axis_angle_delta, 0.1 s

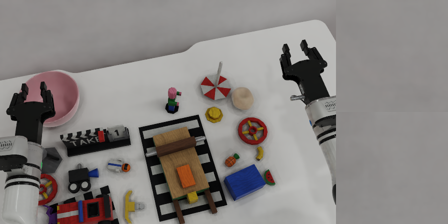R 500 -321 196, 100 -5 4, -6 -99 9, 35. L 545 248 182, 99 -14 -8, -14 -99 0, 32. Camera 111 68 804, 45 -11 -89, -25 -97 0

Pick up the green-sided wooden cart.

right position: -1.0 1.8 -0.4; rotation: -0.56 0.80 0.22 8.8; gripper: 3.4
left position: -1.5 0.5 -0.7; rotation: 0.33 0.94 0.00 6.3; gripper: 3.2
